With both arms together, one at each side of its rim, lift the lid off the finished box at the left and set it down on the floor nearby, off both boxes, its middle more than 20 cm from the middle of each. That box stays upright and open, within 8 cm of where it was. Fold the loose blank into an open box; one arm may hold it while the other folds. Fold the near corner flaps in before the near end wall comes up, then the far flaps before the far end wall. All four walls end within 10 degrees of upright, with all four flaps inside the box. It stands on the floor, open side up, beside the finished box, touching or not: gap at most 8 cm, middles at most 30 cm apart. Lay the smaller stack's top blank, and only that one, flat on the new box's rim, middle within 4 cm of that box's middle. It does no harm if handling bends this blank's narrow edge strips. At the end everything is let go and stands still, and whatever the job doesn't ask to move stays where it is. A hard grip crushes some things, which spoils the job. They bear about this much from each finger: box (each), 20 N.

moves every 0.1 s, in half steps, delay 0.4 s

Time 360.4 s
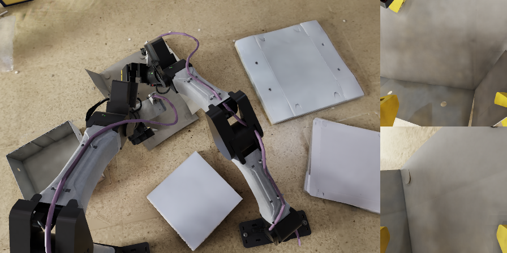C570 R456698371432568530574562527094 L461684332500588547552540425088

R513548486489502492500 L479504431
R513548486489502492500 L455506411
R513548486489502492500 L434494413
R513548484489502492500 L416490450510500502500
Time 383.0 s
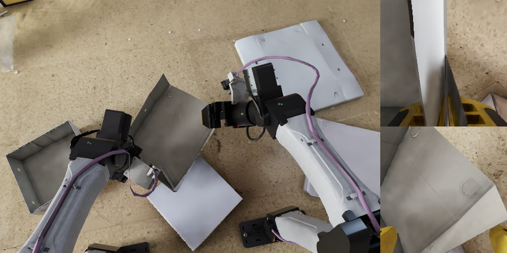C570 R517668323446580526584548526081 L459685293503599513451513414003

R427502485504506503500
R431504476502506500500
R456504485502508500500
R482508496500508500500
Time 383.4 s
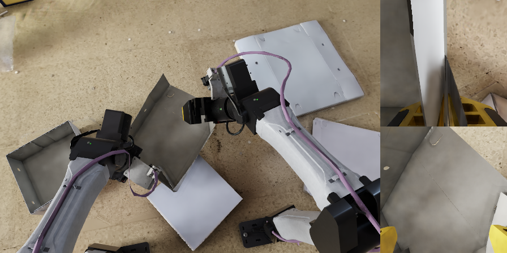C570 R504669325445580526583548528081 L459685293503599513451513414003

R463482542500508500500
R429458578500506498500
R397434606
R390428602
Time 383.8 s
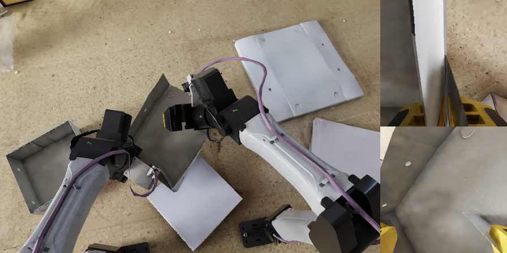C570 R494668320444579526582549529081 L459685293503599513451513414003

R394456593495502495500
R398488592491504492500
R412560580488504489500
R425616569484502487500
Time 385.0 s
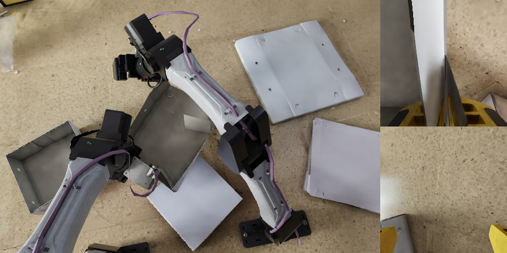C570 R461670354447581525584547525081 L459685293503599513451513414003

R549478447513496509500
R542486441511496508500
R528490434509496508500
R510488431509496508500
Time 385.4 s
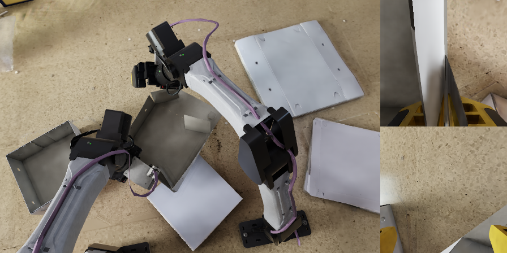C570 R474671349449582525586546523081 L459685293503599513451513414003

R490488429509498508500
R471490423507498505500
R476490448505500505500
R487490471 L503500505
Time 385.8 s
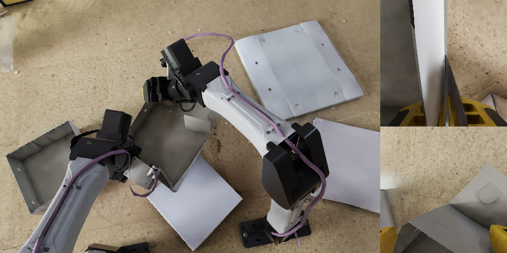C570 R481672338448581526585547524081 L459685293503599513451513414003

R530492524494492501500 L504500509
R568490567489480496500 L504500503
R599506585477460491500
R615538576468442485500
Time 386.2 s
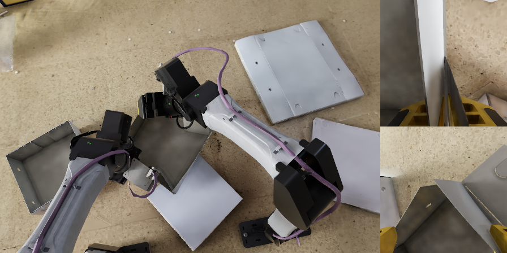C570 R476671329446580526583548528081 L459685292502599512451511413003

R609586524455426479500
R597612483447416479500
R573612451450426484500
R551600437457440491500
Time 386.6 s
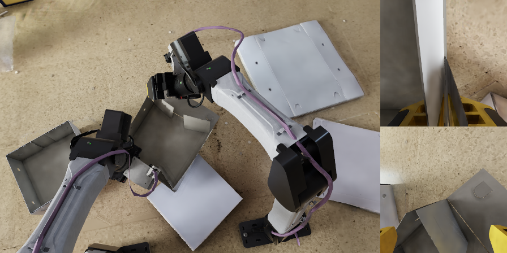C570 R488667347445581520582547533081 L459685293502599513451513413003

R531570435468460496500
R516544450479474502500
R507522467487486504500
R506516473489492504500
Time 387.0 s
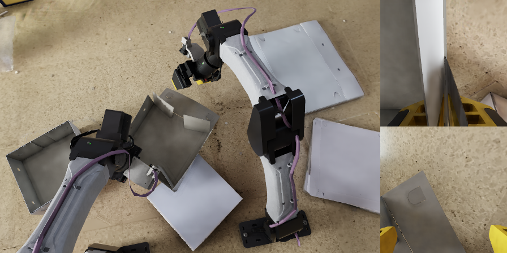C570 R501686352453588488574546548081 L459685293502599513452513413003

R506514473487494502500
R505512475487496502500
R503510476487498502500
R505510476487498502500
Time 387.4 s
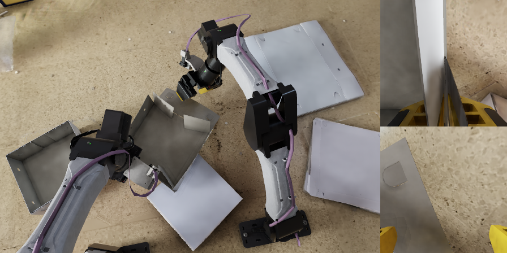C570 R502689349455587480570548554081 L459685293503599513452513413003

R505510476487498502500
R504508480489498502500
R502504488494500501500
R503504495
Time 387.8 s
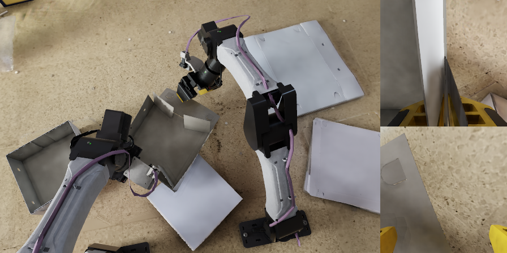C570 R502690348455587479569549554081 L459685293503599513452513413003

hold
hold
hold
hold
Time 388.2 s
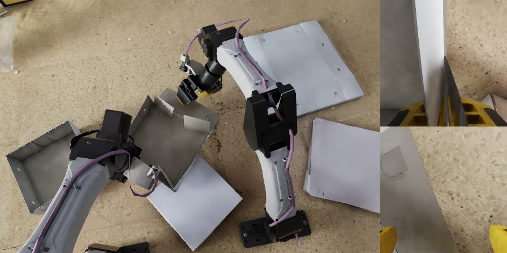C570 R502691345455585475568551553081 L459685293503599513452513413003

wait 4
R493498493
R486498481
R479494473504500499500
R473480474510502502500
R464460478518500504500
R459452482520500504500 L501498506
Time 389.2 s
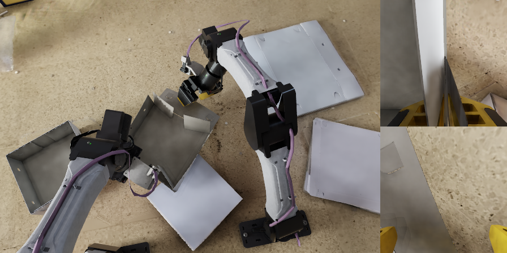C570 R503693344455585472569552550081 L459685293503599513452513413003

R467434491520500504500 L499498506
R480422500516500503500 L499498504
R486408499512502502500 L501498506
R485394493509500504500 L501498506
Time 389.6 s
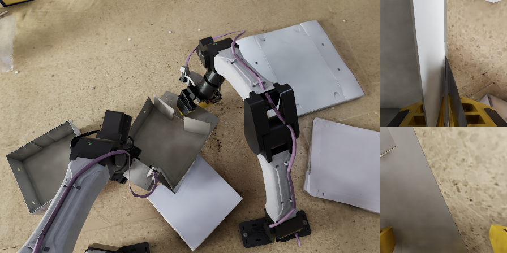C570 R501695337456585471570552549081 L459685292502599512452511413003

R480388480507500504500 L501498506
R476386467505498503500 L501498506
R469394451 L501498504
R465404442 L501498504
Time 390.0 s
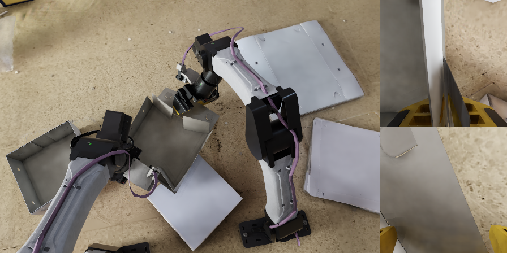C570 R500689338456586475570550551081 L459686292502599511452511413003

R462416435 L501498504
R462426437505500505500
R468442445505502505500
R472456456505502503500 L499498496
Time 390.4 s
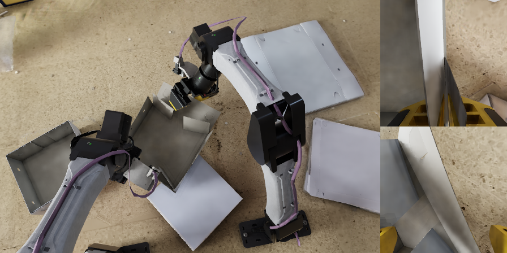C570 R497678334456587475570550552081 L459685293502599513452512413003

R473466470507502504500 L499498496
R474470476507502505500 L499498496
R481472484509502506500
R485468493511502506500
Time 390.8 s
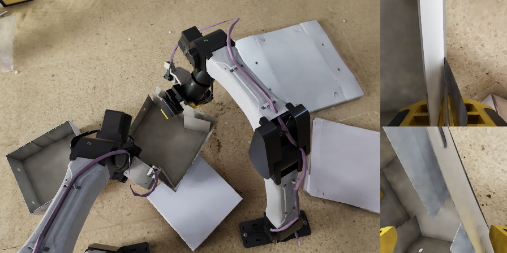C570 R493671325457586474569550552081 L459685293503599513452513413003

R488466498511500506500
R488466500511500506500
R488468498511498506500
R488468498511498506500
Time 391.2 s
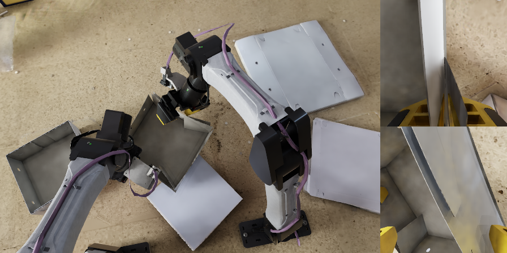C570 R491672322457586473571550550081 L459685293503599513452513413003

R490470498509498506500
R494480501507500504500
R495490503
R497498504
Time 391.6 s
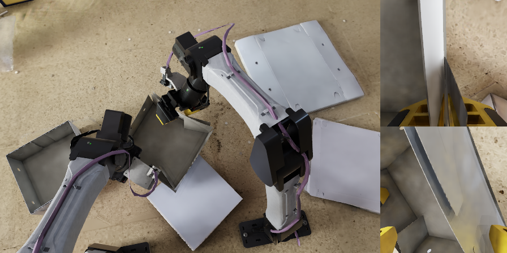C570 R490670322456586475570550551081 L459685293503599513452513413003

hold
hold
hold
R514484513
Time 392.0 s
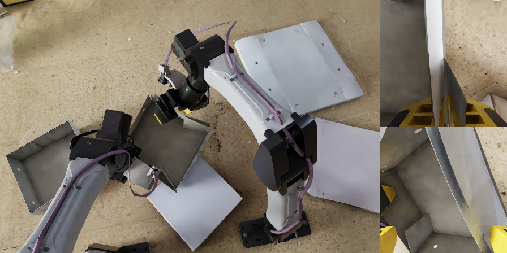C570 R490668322455586477569550552081 L459685293503599513452512413003

R528466524
R555440519
R581434504495500495500
R617470466483520494500
R636496433474540497500
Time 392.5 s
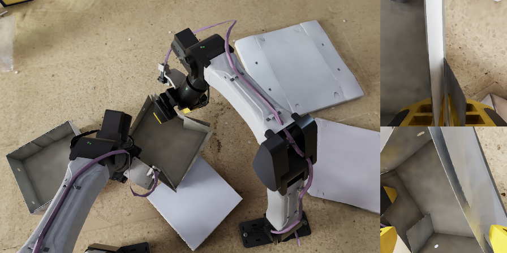C570 R489664323453586479568550554081 L459685293503599513452512413003

R644514413471562504468 L499500496498494500500
R633514427479576512468 L499500494496486499500
R624526439484582517483 L498498489495470497500
R624538443484584519500 L496496487493456495500
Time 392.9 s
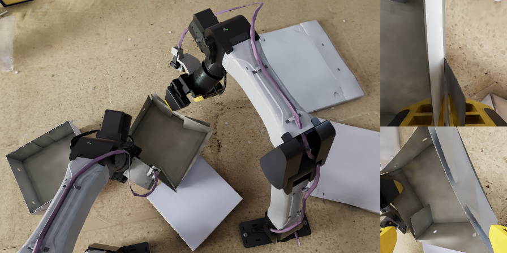C570 R504657321453586481573550546081 L459685293503599513452513413003

R626546442485582522500 L495496485489442494500
R628548440489580524500 L493496484489436492500
R628550434493576525500 L494498491487430491500
R626552430495570525500 L493502493488428489500
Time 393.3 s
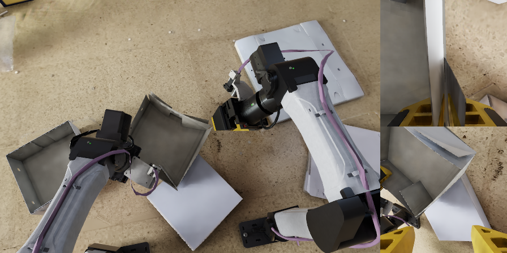C570 R528659307443582495582557508049 L459685292503599512460512409003

R622556421497564526500 L496510497488426487500
R617556415501560527500 L498520502489426485500
R610556410507560528500 L503532507489426485500
R606556411513558527500 L506542511489426484500
